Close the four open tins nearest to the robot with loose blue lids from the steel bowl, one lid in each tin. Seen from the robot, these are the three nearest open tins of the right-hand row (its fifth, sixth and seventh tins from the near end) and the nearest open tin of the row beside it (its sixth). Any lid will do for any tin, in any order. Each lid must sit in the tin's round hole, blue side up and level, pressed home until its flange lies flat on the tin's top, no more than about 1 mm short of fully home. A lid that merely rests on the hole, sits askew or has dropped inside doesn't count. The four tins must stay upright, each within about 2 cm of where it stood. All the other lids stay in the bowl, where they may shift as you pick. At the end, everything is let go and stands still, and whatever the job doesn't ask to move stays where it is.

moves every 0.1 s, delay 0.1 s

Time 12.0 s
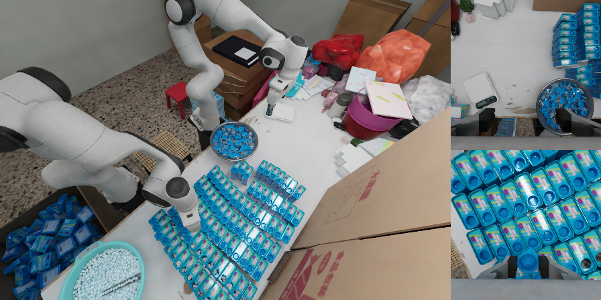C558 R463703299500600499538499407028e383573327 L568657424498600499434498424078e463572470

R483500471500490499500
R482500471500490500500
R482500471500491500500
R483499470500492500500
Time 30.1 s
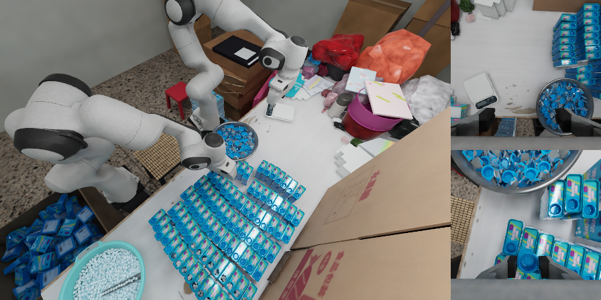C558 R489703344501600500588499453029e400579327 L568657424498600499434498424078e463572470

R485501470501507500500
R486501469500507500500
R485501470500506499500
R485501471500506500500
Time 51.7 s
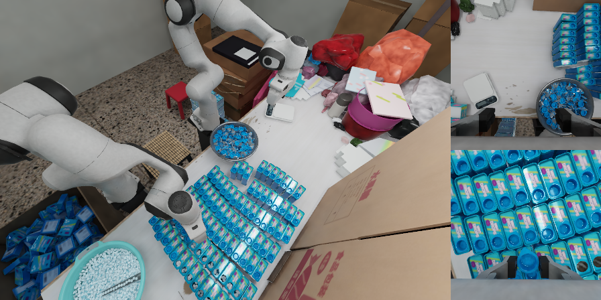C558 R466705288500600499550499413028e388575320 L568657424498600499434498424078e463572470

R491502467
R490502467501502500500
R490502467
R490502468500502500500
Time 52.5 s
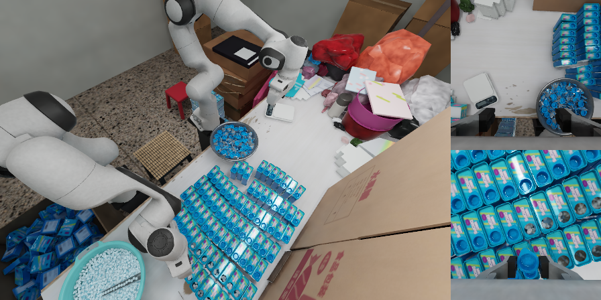C558 R457707262500600499544499410028e388577312 L568657424498600499434498424078e463572470

R498504487
R498505489
R497505489
R498506488
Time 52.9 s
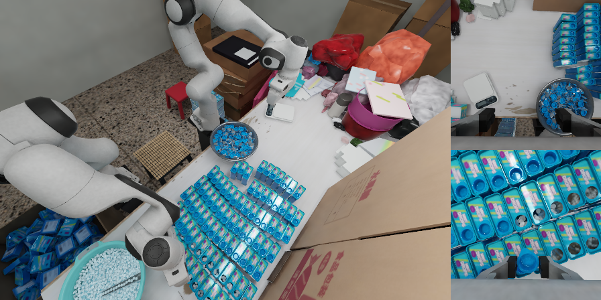C558 R455708257501600499544499410028e389578309 L568657424498600499434498424078e463572470

R498506488
R500504493
R499504494
R500504494
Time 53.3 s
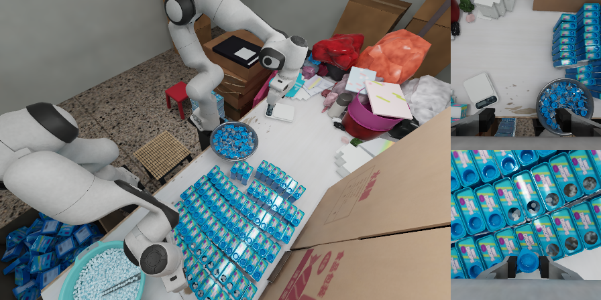C558 R454710254501600499544499410028e389579307 L568657424498600499434498424078e463572470

R499505492
R499506492
R499505494
R499506494
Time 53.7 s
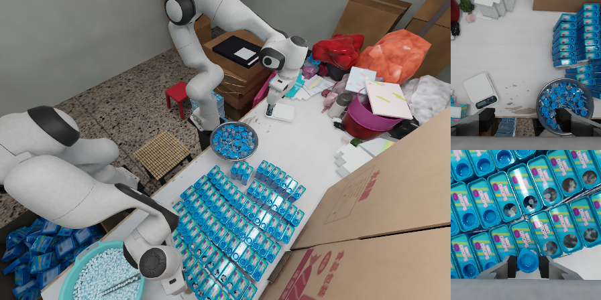C558 R453712252501600499544499410028e390580305 L568657424498600499434498424078e463572470

R500504494
R501503496
R501501498
hold
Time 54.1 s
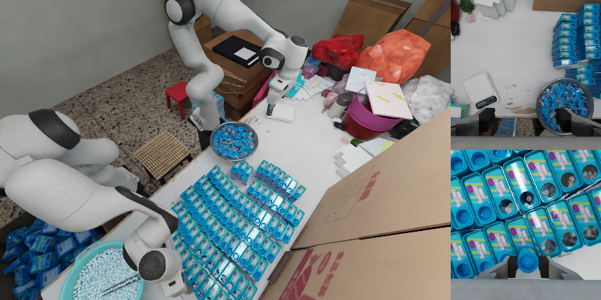C558 R453713250501600499544499410028e391581304 L568657424498600499434498424078e463572470

hold
R501503499
R501505499
R501506499
R500505499
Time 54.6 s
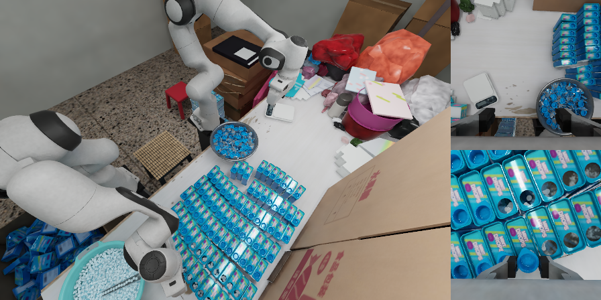C558 R453714250501600500544499410028e391581303 L568657424498600499434498424078e463572470

R500503499
hold
R501501500500500500514
R501500500500500500508
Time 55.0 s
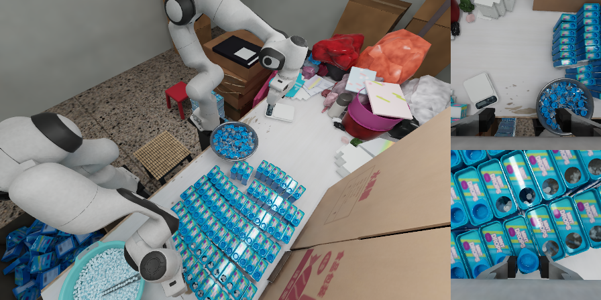C558 R453715250501600499544499410030e392582302 L568657424498600499434498424078e463572470

hold
hold
hold
hold
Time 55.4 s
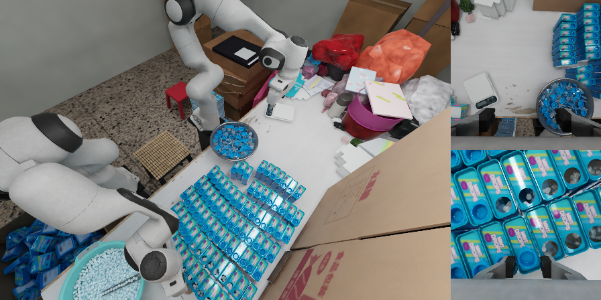C558 R453715250501600499544499410033e392582303 L568657424498600499434498424078e463572470

hold
R500498500500506500495
R500496500500512500495
R500496500500520501495
R499497501500526501495
R500498501500529500495
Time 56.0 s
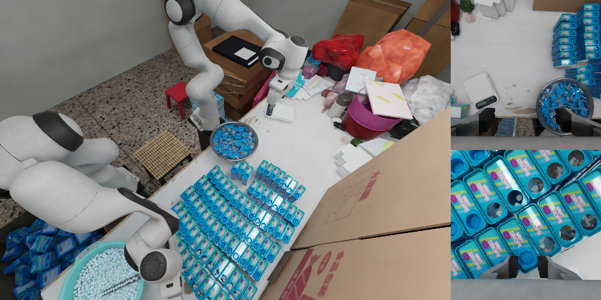C558 R453715250500600499522499402025e392581303 L568657424498600499434498424078e463572470

R500499501500531500495
R500499501500526500495
R500499501500520500495
R500501501500510500495
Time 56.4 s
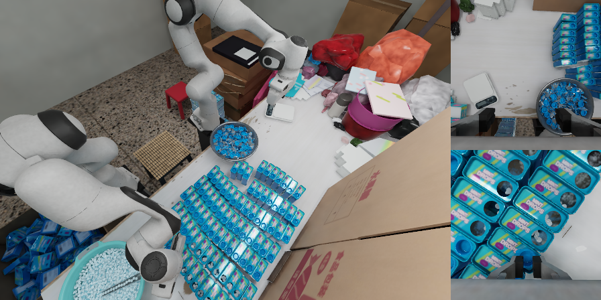C558 R453715250500600499481499402008e393582304 L568657424498600499434498424078e463572470

R499503500500502500496
R499506501500500500495
R499507501
R499505501
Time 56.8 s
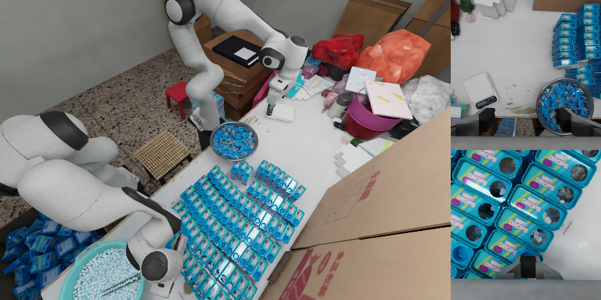C558 R453716250500600499476499403000e394582304 L568657424498600499434498424078e463572470

R499503501
R499503501
R499502501
R500494500
R500486500
R500474500500500500540
R500468501500500500540
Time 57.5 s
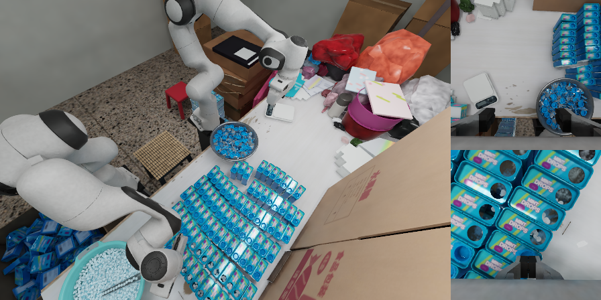C558 R453714250500600499476499403007e393581305 L568657424498600499434498424078e463572470

R499480502501500500527
R499494502501500500505
R499502501
hold
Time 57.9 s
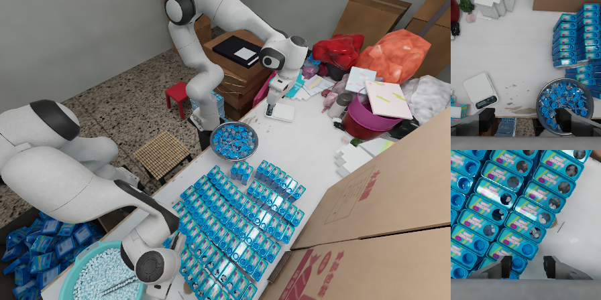C558 R453707250500600499475499403042e389578309 L568657424498600499434498424078e463572470

hold
hold
R505495508 L502497501
R509493517 L505493503
R514491527 L506491505
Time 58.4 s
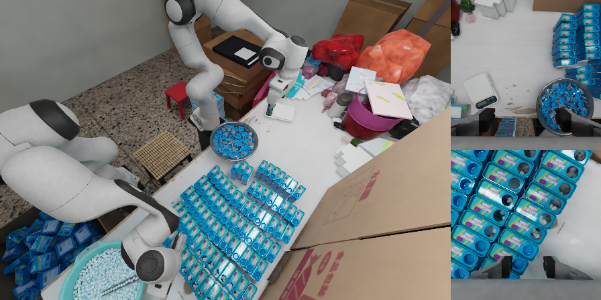C558 R454706252500600499476499403042e389578310 L569656425498600499435498424078e463572470

R515490530 L506491505
R516492530500502500500 L506492504
R516493530 L507492504
R515495530500502500500 L504495503
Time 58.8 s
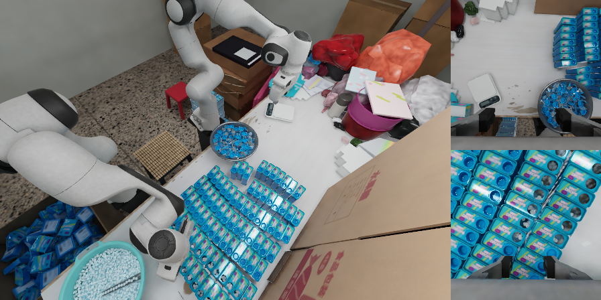C558 R461703264500600500475500403042e388576315 L571653426498600499435498424078e463572470

R515496531 L502498501
R516497531500502501500
R516499531500503501500
R517499529
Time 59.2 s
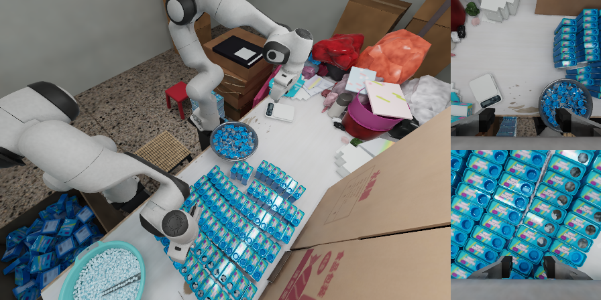C558 R469701279500600500471500404042e389575319 L572652427498600499435498424078e464572470

R516500529499502500500
R517500530
R517501530500502500500
R518501529
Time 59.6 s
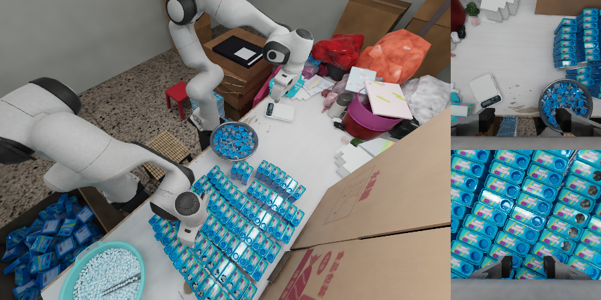C558 R475701290500600499470499405042e390576321 L572652427498600499434498424078e464572470

R518501529500502501500
R518500531500503501500
R518500531
R517500529500502500500
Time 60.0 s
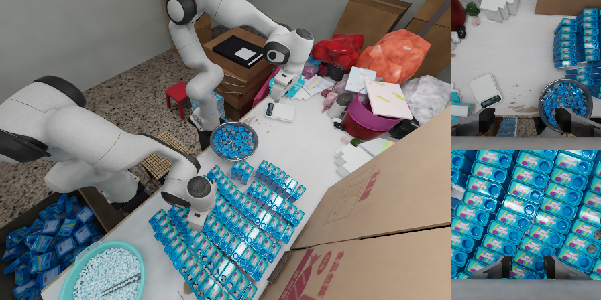C558 R482701303500600500467500406042e394576323 L572652427498600499434498424078e464572470

R517501529
R518501530499502500500
R518501530
R518501529500502501500
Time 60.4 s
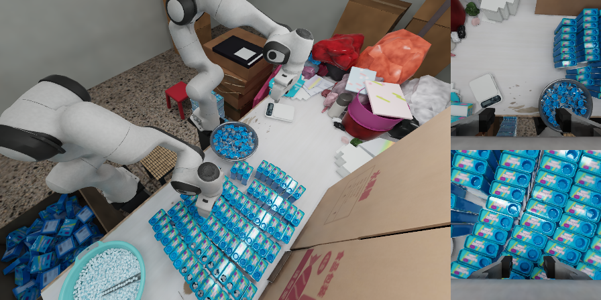C558 R489701316501600499465500406042e397578325 L572652427498600499434498424078e464572470

R517501529500503501500
R518500530
R518501531499502500500
R518501530
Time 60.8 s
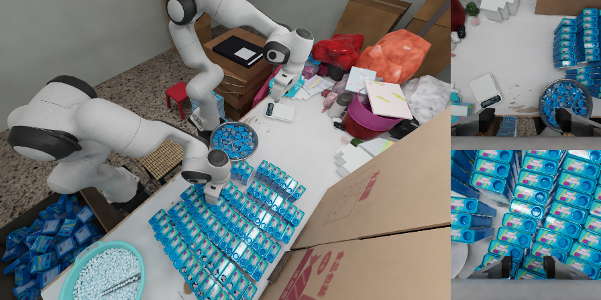C558 R496701328500600499462500408041e402580327 L572652427498600499434498424078e464572470

R518501528500502501500
R518500529
R518500530500502501500
R518501530499502500500
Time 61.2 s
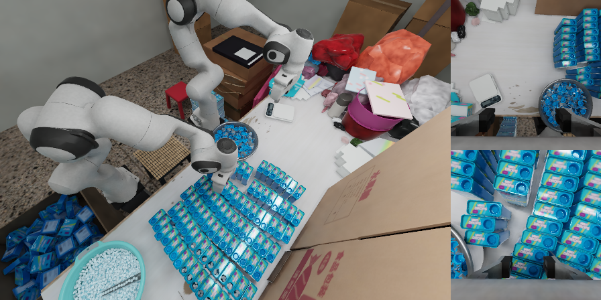C558 R503701341500600500460500408041e407583329 L572652427498600499434498424078e464572470

R518501530499502500500
R518501530499502500500
R518500530500502501500
R518501530500502501500
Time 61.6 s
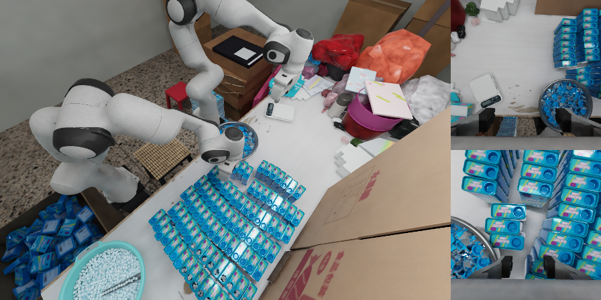C558 R510701354500600500457500410041e413586332 L572652427498600499434498424078e464572470

R518501529499502500500
R518501529499502500500
R518501530499502500500
R519501530500502501500
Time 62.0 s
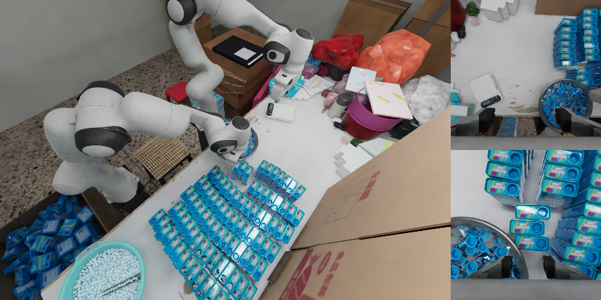C558 R517701367500600500455500411041e418591336 L572652427498600499434498424078e464572470

R519502529499502501500
R518504529499502500500
R518505529499502500500
R515508525
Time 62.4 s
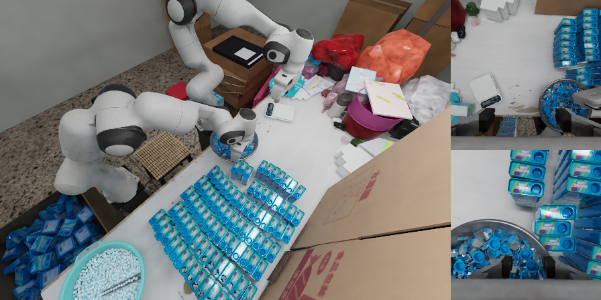C558 R524702379500600500453500412041e424598341 L572652427498600499434498424078e464572470

R514508520
R511507513499501500500
R508505510
R506505509
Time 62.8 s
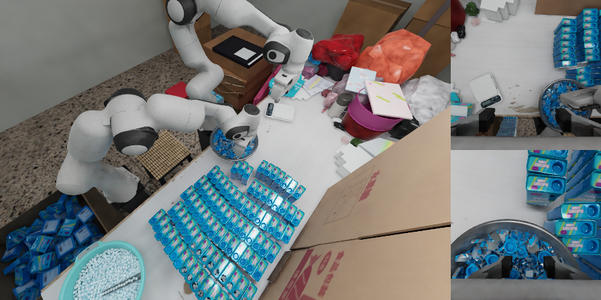C558 R529705387500600500452500412041e429604345 L572652427498600499434498424078e464572470

R506506509
R506508509
R506507508
R505507507
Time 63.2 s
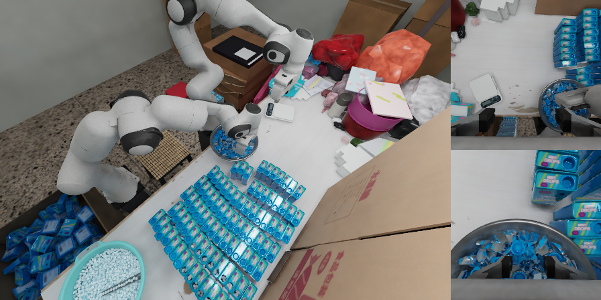C558 R531708391500600500452500413041e431608347 L572652427498600499434498424078e464572470

R504506506
R504505505
R504505504
R504505504
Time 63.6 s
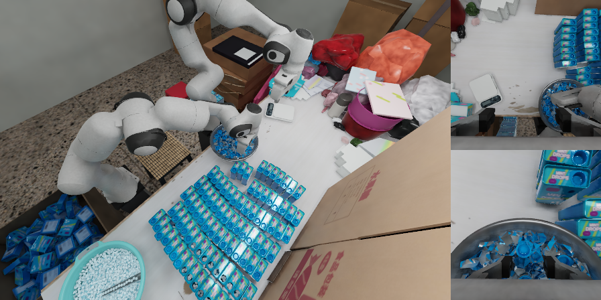C558 R532710394500600500452500413041e432611348 L572652427498600499434498424078e464572470

R503506504
R502504503
R501502501
hold
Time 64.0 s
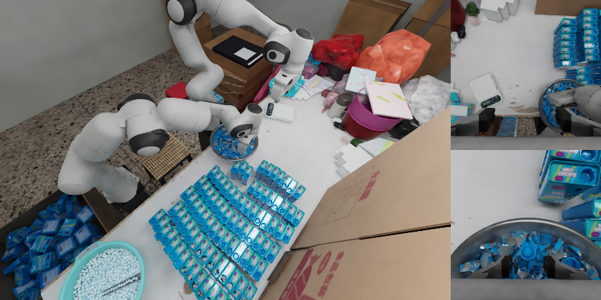C558 R533711395500600500452500413041e433613349 L572652427498600499434498424078e464572470

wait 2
R501508500
R501516500
R501519500
R501515500
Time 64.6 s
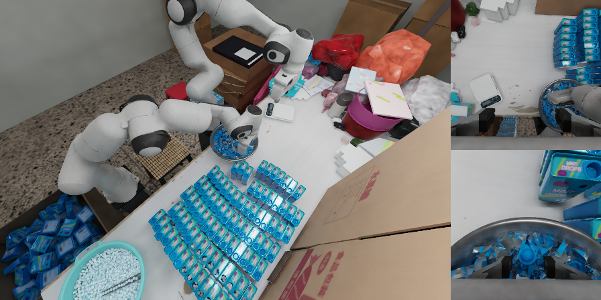C558 R533715395499600499451499413041e434614350 L572652427498600499434498424078e464572470

R501507500
R501503501
R500502501500501500495
R500501500500501500495
